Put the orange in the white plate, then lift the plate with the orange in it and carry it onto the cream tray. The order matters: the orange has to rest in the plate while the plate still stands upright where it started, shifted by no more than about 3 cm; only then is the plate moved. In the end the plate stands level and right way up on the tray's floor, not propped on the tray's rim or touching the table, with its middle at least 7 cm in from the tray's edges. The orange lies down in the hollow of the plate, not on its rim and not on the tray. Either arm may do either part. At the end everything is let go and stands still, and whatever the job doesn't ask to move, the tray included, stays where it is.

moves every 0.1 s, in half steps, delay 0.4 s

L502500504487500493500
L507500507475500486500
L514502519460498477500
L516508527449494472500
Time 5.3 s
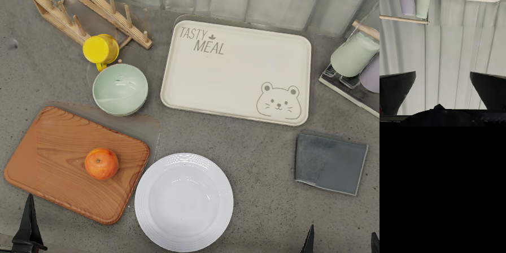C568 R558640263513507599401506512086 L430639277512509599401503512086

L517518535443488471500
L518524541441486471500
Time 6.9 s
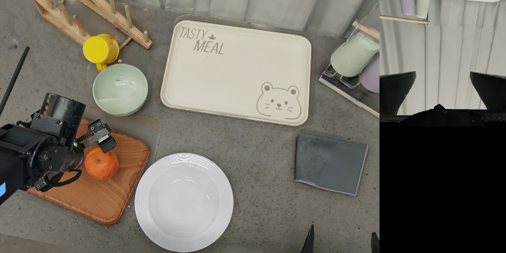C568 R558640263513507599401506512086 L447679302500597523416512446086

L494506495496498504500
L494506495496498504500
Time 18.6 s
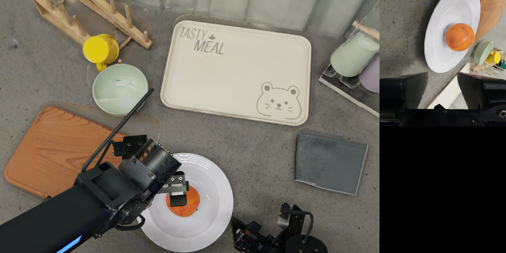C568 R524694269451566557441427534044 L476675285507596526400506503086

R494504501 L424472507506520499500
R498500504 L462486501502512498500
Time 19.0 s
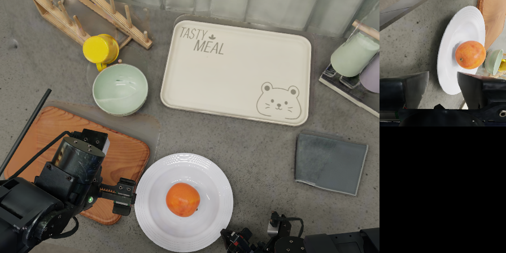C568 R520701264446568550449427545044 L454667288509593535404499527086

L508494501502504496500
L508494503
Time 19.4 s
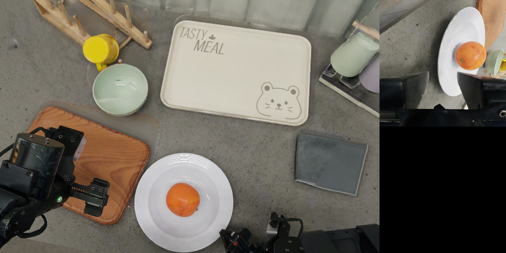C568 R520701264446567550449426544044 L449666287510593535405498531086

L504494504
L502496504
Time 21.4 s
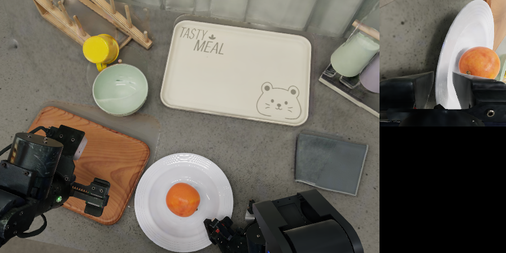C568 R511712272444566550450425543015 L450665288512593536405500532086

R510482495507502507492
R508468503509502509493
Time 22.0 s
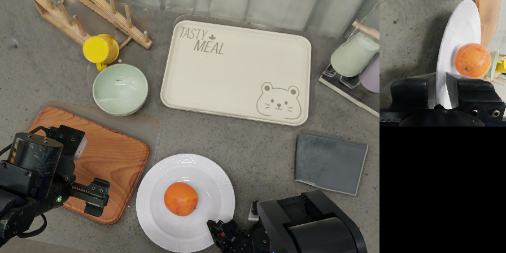C568 R512708272441561554455420541007 L450665288512593536405500532086

R500456520507496507493
R499474512504496504493
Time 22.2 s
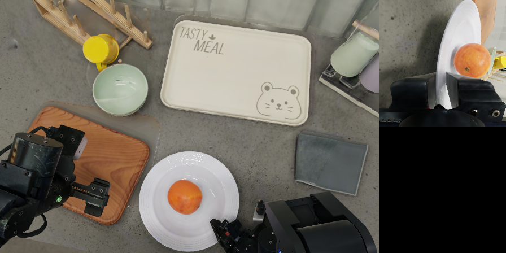C568 R513703274440556556459417538007 L450665288512593536405500532086

R495482506506494503493
R492490503504494502493
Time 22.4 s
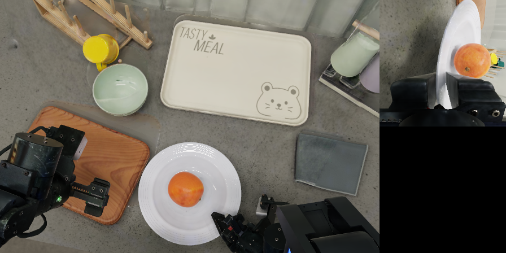C568 R514698277438553558461415536007 L450665288512593536405500532086

R492488505506496503493
R494488505506496503493
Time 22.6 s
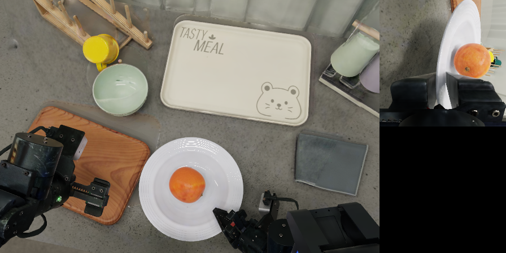C568 R514697278438553558462415536007 L450665288512593536405500532086

R492486505508496503493
R494488505506496501493
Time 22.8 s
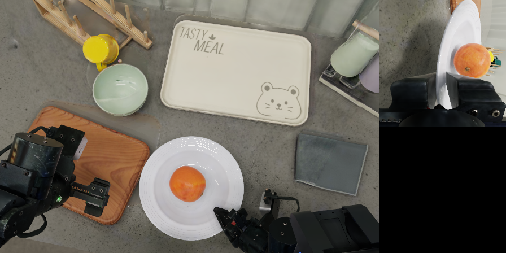C568 R514697278438553558462415536007 L450665288512593536405500532086

R496492502
hold
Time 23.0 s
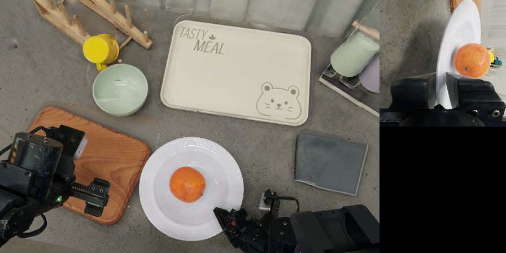C568 R514697278437553558462415536007 L450665288512593536405500532086

hold
hold
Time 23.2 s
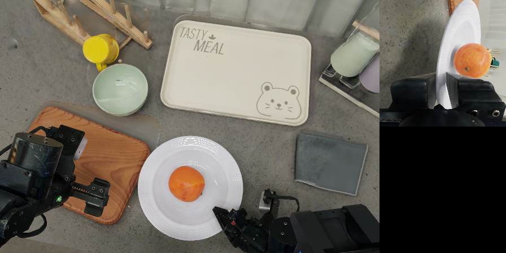C568 R514696278437551558462414534007 L450665288512593536405500532086

hold
hold
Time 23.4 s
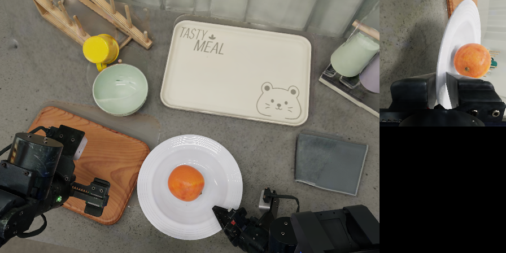C568 R514695278436551558462414533007 L450665288512593536405500532086

R508500519
R513500537500502500493
R528500564498506500493
R533502577496508498493
R540504593494508499493
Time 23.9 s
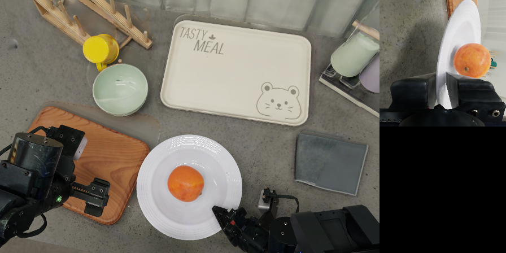C568 R513695279436550558462414533007 L450665288512593536405500532086

R541506597492506499493
R541508599490506501493
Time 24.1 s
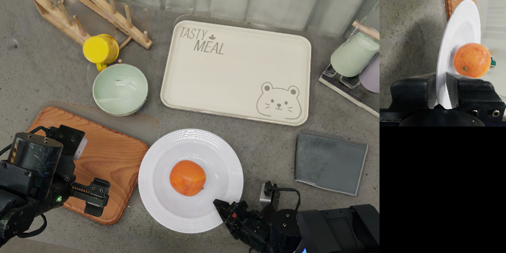C568 R515695283436550559462413533007 L450665288512593536405500532086

R540512595490506501493
R538514595492506501493
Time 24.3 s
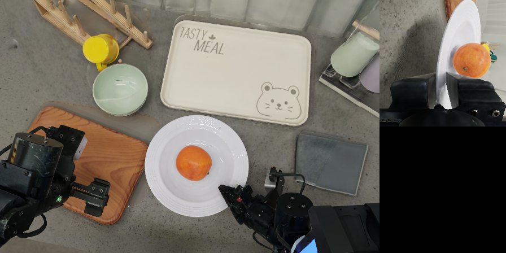C568 R519694294438550561463414534007 L450665288512593536405500532086

R541514597494506501493
R541514599496506500493
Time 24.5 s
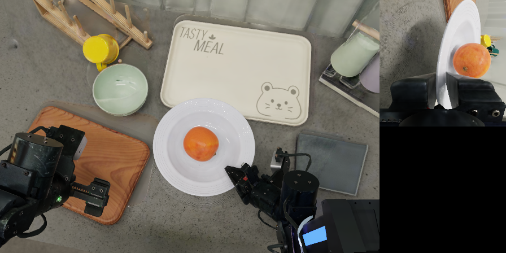C568 R523694305440551561464414536007 L450665288512593536405500532086

R541516599496508500493
R541520597494508499493
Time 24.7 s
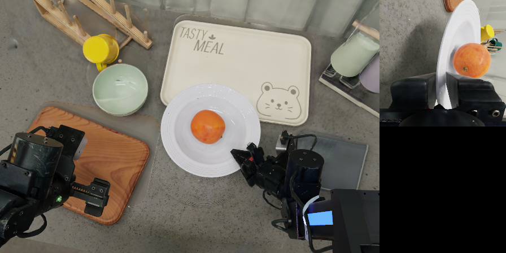C568 R526695315441552562465415538007 L450665288512593536405500532086

R541526597492508499493
R540532587488510495493
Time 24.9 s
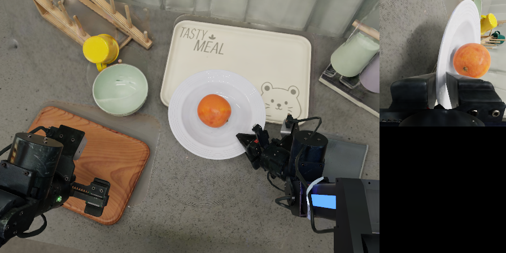C568 R530695325442552563465415539007 L450665288512593536405500532086

R539538575485512493493
R531542556487510493493
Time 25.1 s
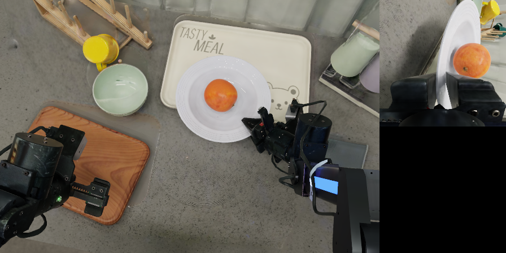C568 R533697334444552564466415539007 L450665288512593536405500532086

R524542542490510495493
R518534525494508497493
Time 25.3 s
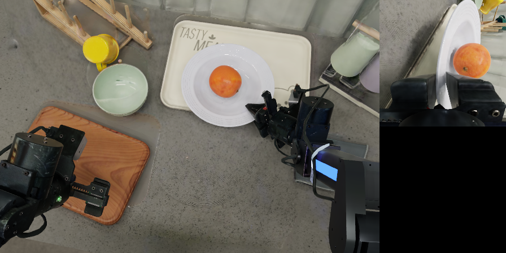C568 R536698341445553564466415541007 L450665288512593536405500532086

R514526517496508498493
R511520509495504494508
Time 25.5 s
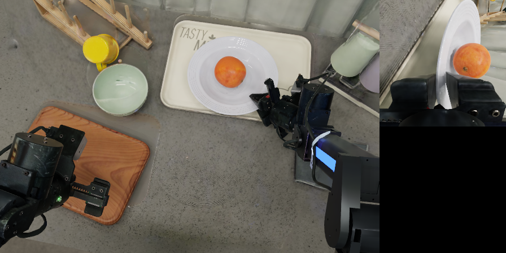C568 R539701350448557564466418545007 L450665288512593536405500532086

R512518503491504491500
R510518499491502489514
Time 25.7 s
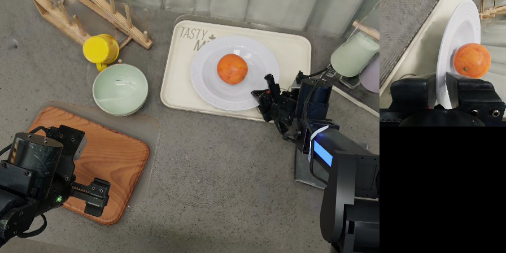C568 R540705352450559564466419548007 L450665288512593536405500532086

R508520497489502489500
R510526495489504489508
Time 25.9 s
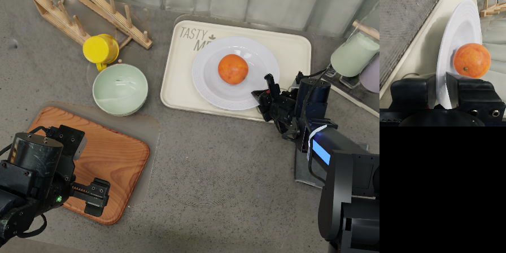C568 R541706353451560564466420549007 L450665288512593536405500532086

R511530491487504489500
R509528491489504493511
